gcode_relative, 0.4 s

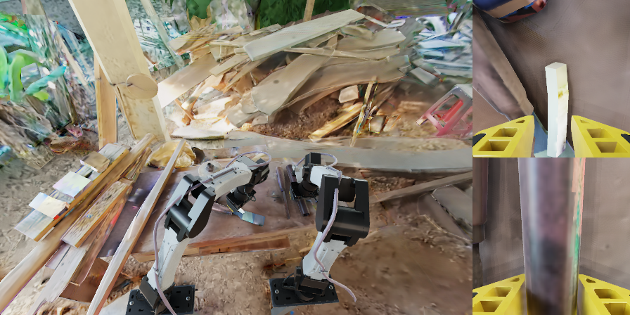R 341 -301 20, 24 2 -97, 6 -100 0, 33. L 309 -33 39, 7 22 -97, 66 -74 -12, 28. Camera -117 -11 826, 65 -4 -76, -7 -100 -1

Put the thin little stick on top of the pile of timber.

T1 G91 G1 X1.5 Y-0.9 Z5.3 A-0.1 B-0.9 C0.0 S47.9
T2 G91 G1 X2.5 Y-2.7 Z-22.2 A-0.6 B-1.0 C-0.2 S26.6
